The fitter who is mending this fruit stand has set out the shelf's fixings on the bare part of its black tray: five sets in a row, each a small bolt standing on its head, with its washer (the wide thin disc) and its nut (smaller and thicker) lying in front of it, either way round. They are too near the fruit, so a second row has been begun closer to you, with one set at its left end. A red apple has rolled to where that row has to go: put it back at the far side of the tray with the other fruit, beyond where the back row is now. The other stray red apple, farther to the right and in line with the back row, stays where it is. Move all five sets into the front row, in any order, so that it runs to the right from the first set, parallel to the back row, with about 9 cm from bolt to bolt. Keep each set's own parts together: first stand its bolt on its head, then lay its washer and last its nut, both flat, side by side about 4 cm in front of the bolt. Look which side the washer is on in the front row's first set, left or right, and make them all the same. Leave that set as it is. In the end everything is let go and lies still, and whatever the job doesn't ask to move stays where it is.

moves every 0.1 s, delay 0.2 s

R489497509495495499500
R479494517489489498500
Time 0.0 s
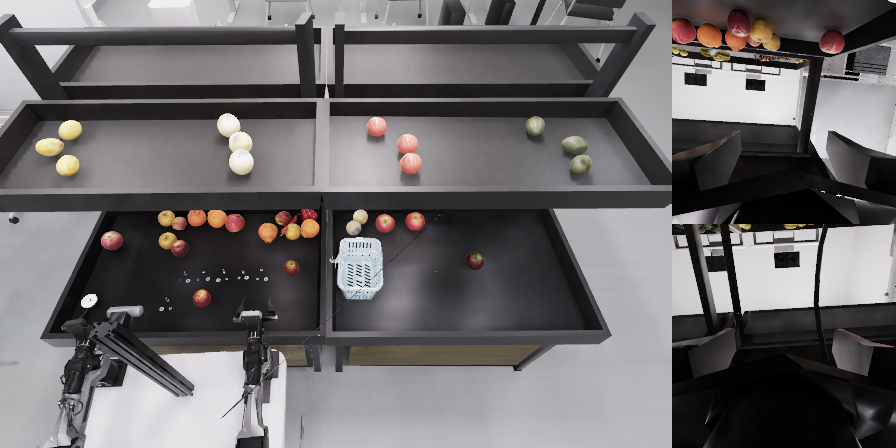C553 R421830406495502600400497495086 L269836403490514598401510488086

R460491533484483496500
R448483545484479495500
R438489551486479494500
R434499552487480494500
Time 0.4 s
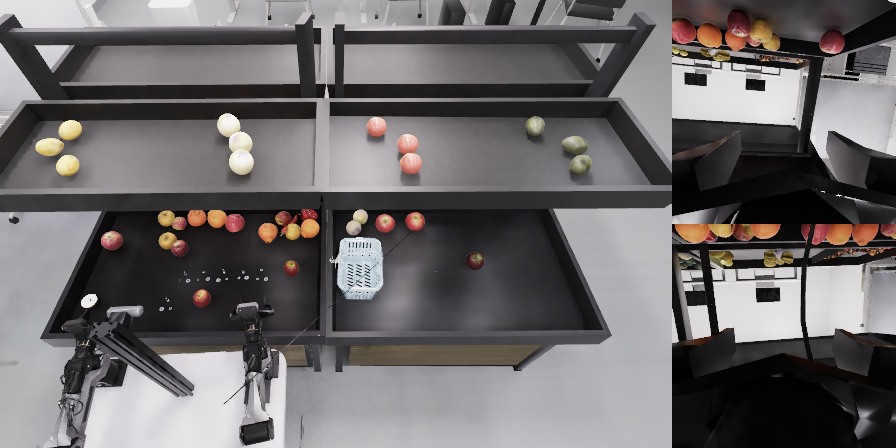C553 R413834412482522596402498482086 L269836403490514598401510488086

R433511547489482494500
R433519542490483494500
R434526535492484494500
R434532530493485494500
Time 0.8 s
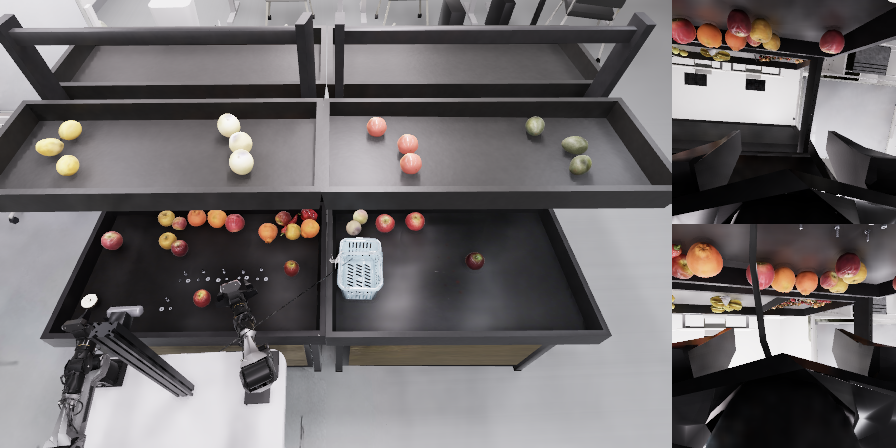C553 R392840425463546581409500459086 L269836403490514598401510488086

R436534523495485495500
R438537518496486495500
R442539512496487495500
R445539507497487496500
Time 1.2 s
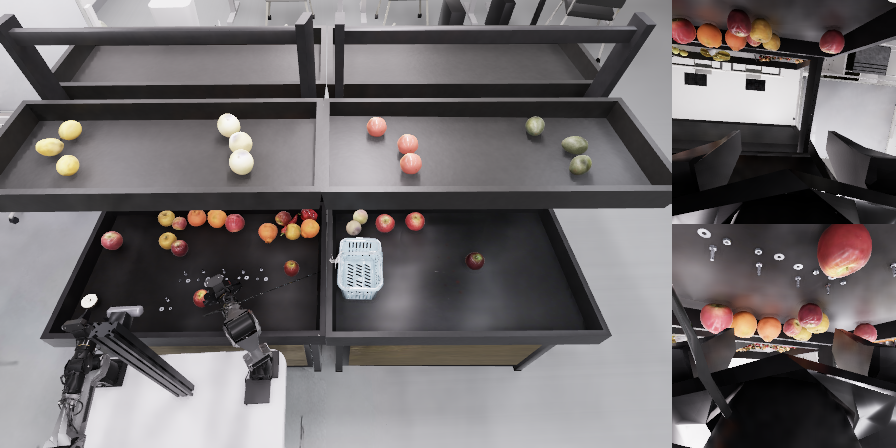C553 R373858432457563565417501444086 L269836403490514598401510488086

R453532504499489497500
R460525503500491499500
R468512503502493500500
R474503505503495501500
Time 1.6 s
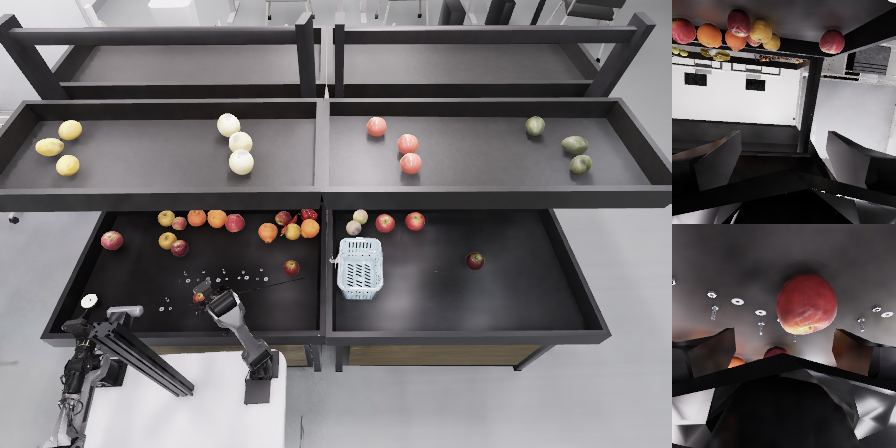C553 R359878431456573552426502433086 L269836403490514598401510488086

R481490508505497503500
R486482510505498504500
R488477511506499505500
R489476511505500505500
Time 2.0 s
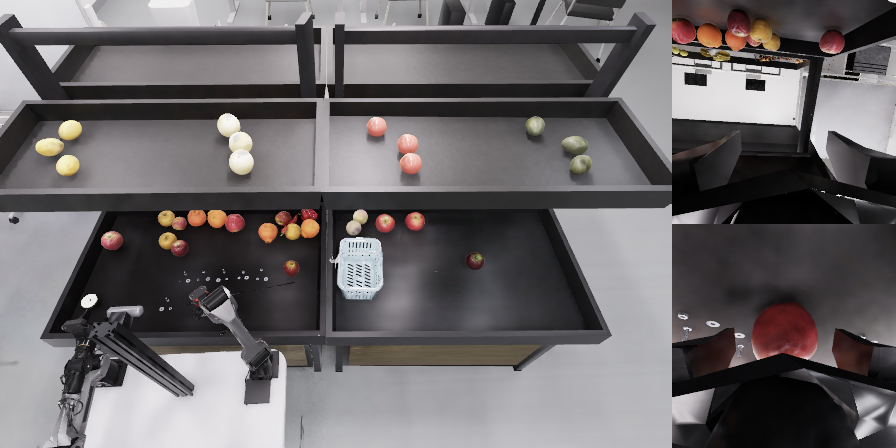C553 R354887429456576547430503429086 L269836403490514598401510488086

R489476511505499505500
R489476510505499504500
R492479508505499504500
R495485505503500502500
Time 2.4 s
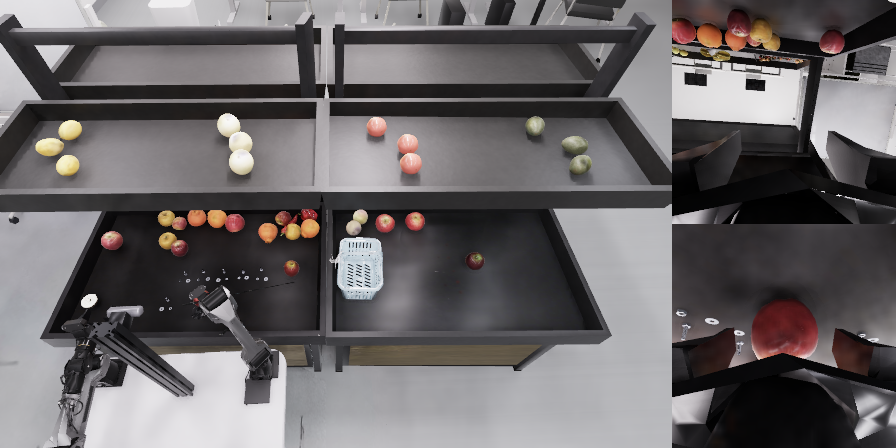C553 R353886430454575548430503429086 L269836403490514598401510488086

R498493502
R499497501
hold
hold
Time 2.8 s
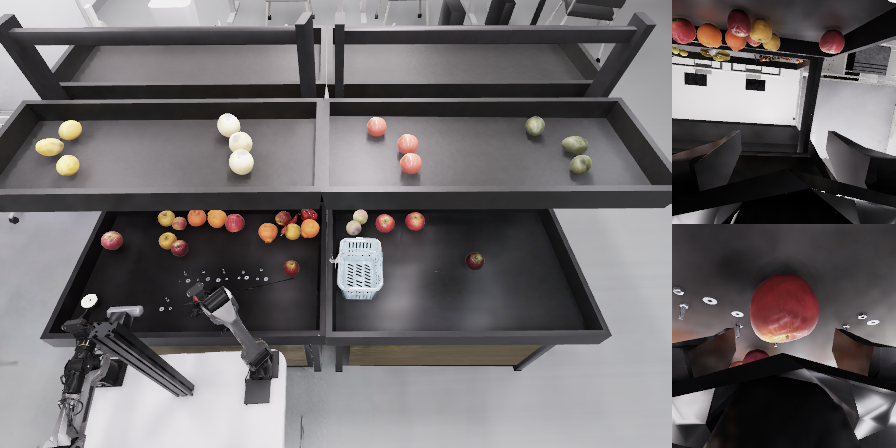C553 R351881432452572550430503429086 L269836403490514598401510488086

hold
R497510505
R495520509
R491527513
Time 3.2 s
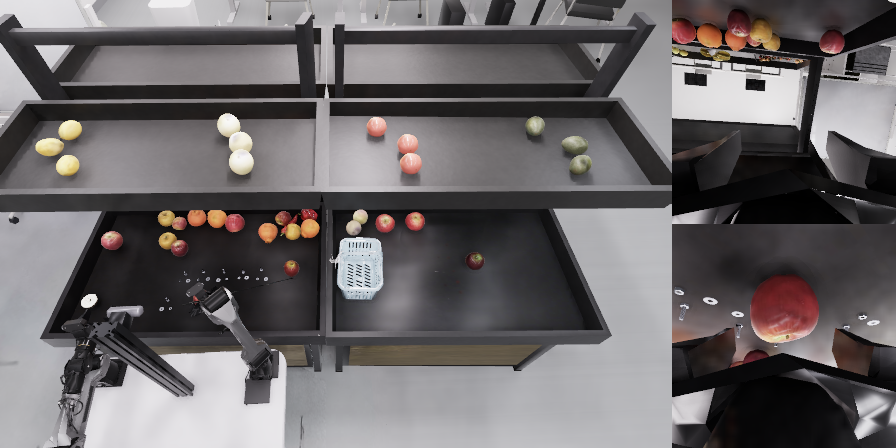C553 R351882432452572550430504429086 L269836403490514598401510488086

R489529515
R489525515
R489521515502501502500
R492516512
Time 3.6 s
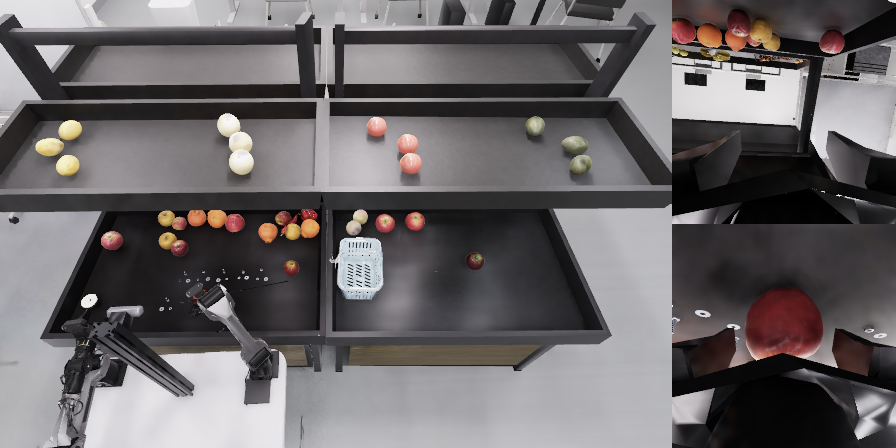C553 R348890435453573550430504429086 L269836403490514598401510488086

R493511511
R496506507
R498502505
R499499504
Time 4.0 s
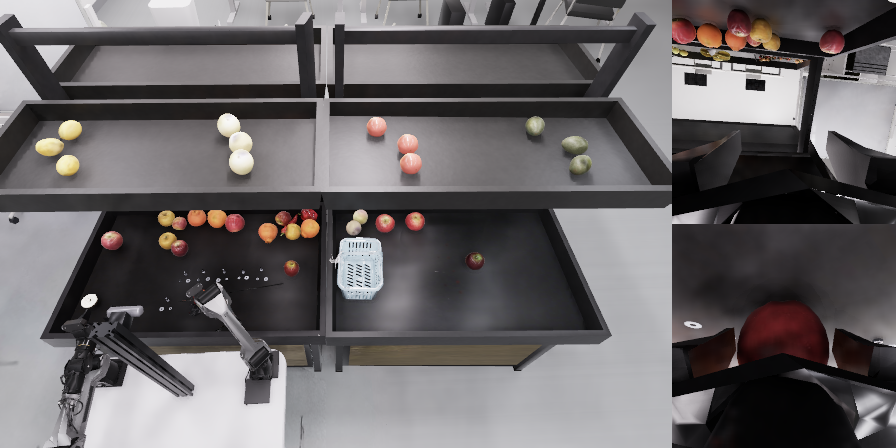C553 R345896438453573550430504429086 L269836403490514598401510488086

R499498503
R500499503
R500499503
R500499502
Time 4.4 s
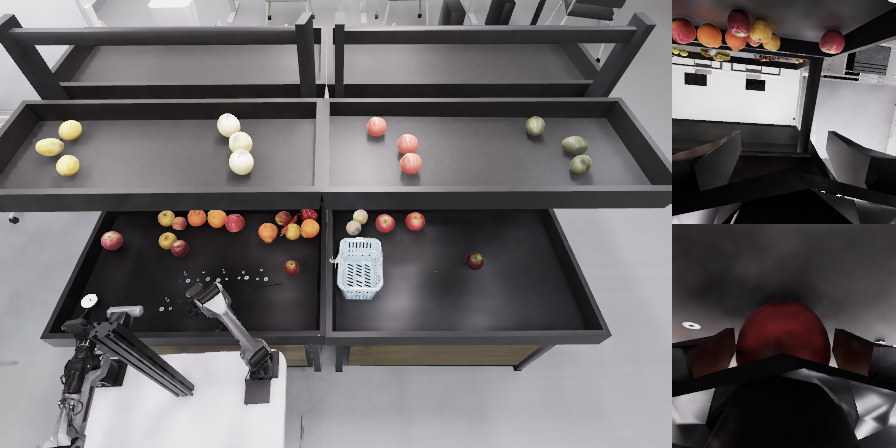C553 R345896438453572550430504429086 L269836403490514598401510488086

hold
hold
hold
hold
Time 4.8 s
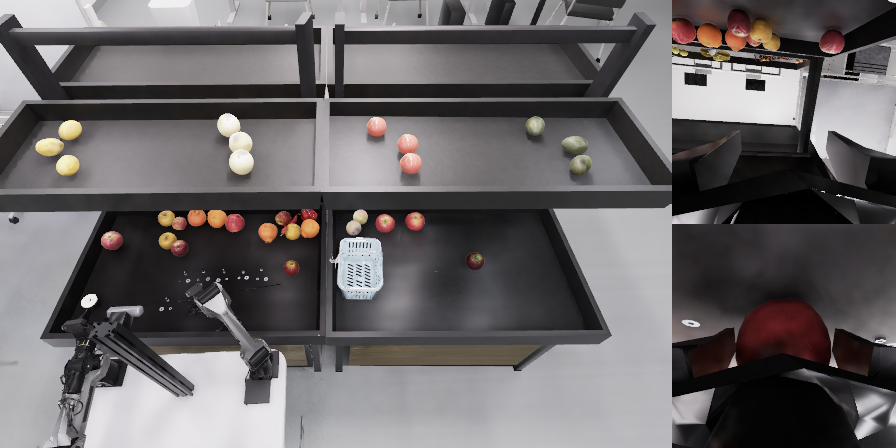C553 R344896439452572551430504429086 L269836403490514598401510488086

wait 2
R500500500500500500478
R500500500499500500478
R500500500499500500489
R500500500500500500491
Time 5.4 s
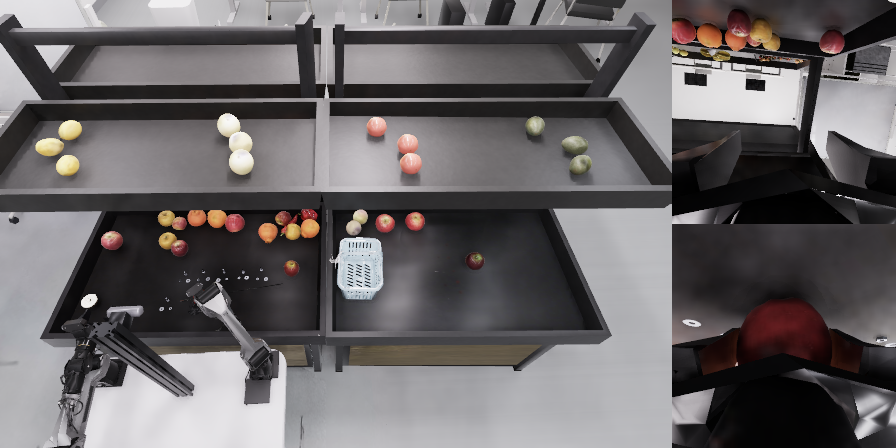C553 R345896439452571551430504429075 L269836403490514598401510488086

R500500500500500500492
R500500500500500500492
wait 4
R501484501
R502468503
R512460524500505500490
R521460543500510500490
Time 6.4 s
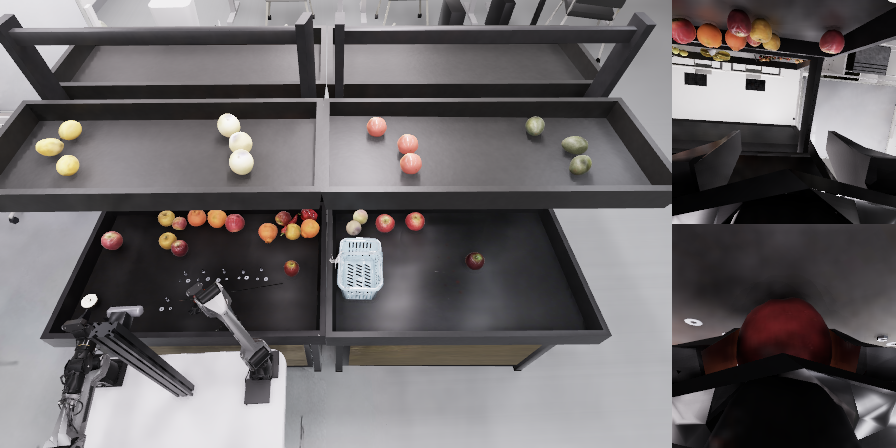C553 R345894439453572551429504429074 L269836403490514598401510488086

R529474561500514500490
R533485568500515500490
R534492571499515500490
R534498570499514500490
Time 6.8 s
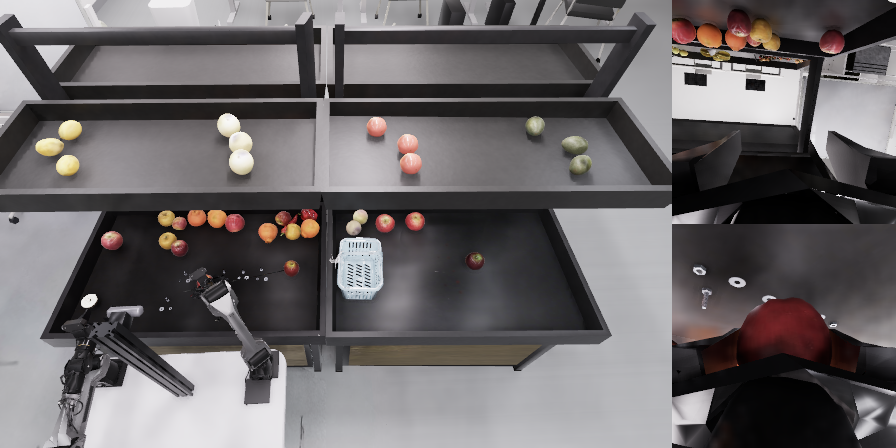C553 R351883454458571557421503438073 L269836403490514598401510488086

R534499570499513500490
R533498570500512500490
R533496571500512500490
R533494571500511500490
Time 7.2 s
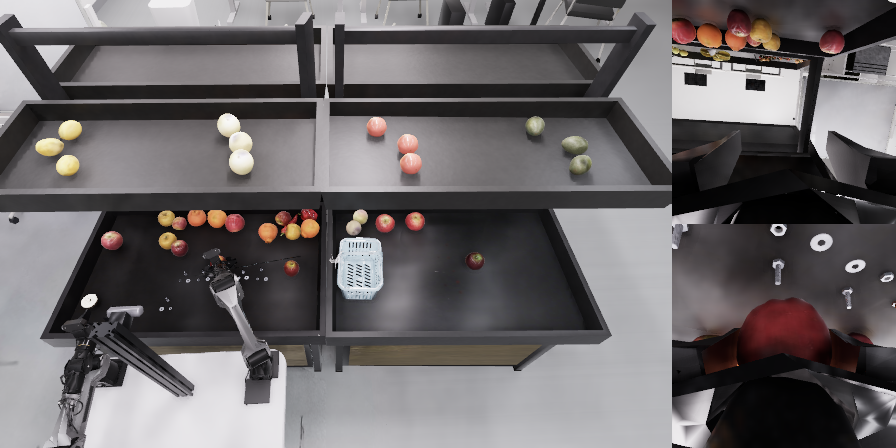C553 R361884479469571563412503453073 L269836403490514598401510488086

R533493570500510500490
R532491568500509500490
R526488557501507500490
R521486547501506500490
